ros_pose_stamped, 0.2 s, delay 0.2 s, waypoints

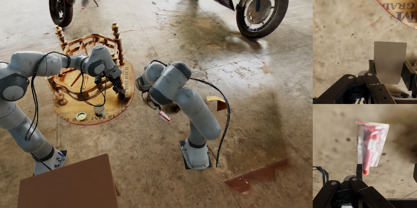R 326 -297 83, -34 -28 -90, 67 -74 -3, 68. L 335 2 270, -2 -20 -98, 100 -6 0, 37. Camera -590 -155 1175, 65 -6 -75, -9 -100 0
right_pose: {position: {x: 0.3255, y: -0.2966, z: 0.0832}, orientation: {x: 0.908, y: 0.352, z: -0.215, w: 0.069}}
right_gripper: {position: 0.0679}
left_pose: {position: {x: 0.3348, y: 0.0015, z: 0.2701}, orientation: {x: 0.724, y: 0.682, z: -0.076, w: 0.070}}
left_gripper: {position: 0.0371}

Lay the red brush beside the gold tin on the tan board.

right_pose: {position: {x: 0.3100, y: -0.2911, z: 0.0792}, orientation: {x: 0.915, y: 0.319, z: -0.236, w: 0.077}}
right_gripper: {position: 0.0672}
left_pose: {position: {x: 0.3421, y: 0.0149, z: 0.2801}, orientation: {x: 0.712, y: 0.694, z: -0.075, w: 0.072}}
left_gripper: {position: 0.0000}
